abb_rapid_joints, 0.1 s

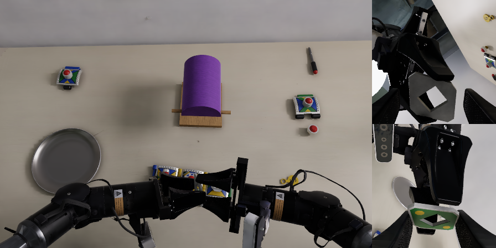R joints 27 67 -21 -61 -51 -9, 153 -16 263, 21 97 -13, 64 -4 77, 45. L joints -37 68 -27 69 -47 75, 150 1 264, 16 -97 -20, 56 26 -79, 65. Camera 10 -1 872, 43 3 -90, 1 -100 -3
T_ROB_R: MoveAbsJ [27.0,67.1,-20.6,-61.2,-51.0,-9.3], vmax, fine, tool0;
T_ROB_R: g_MoveTo 45.0;
T_ROB_L: MoveAbsJ [-36.7,68.0,-26.8,69.3,-46.8,74.7], vmax, fine, tool0;
T_ROB_L: g_MoveTo 65.2;

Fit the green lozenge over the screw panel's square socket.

T_ROB_R: MoveAbsJ [27.0,67.1,-20.6,-61.2,-51.1,-9.3], vmax, fine, tool0;
T_ROB_R: g_MoveTo 0.0;
T_ROB_L: MoveAbsJ [-35.2,66.9,-26.3,70.9,-47.6,73.4], vmax, fine, tool0;
T_ROB_L: g_MoveTo 66.0;
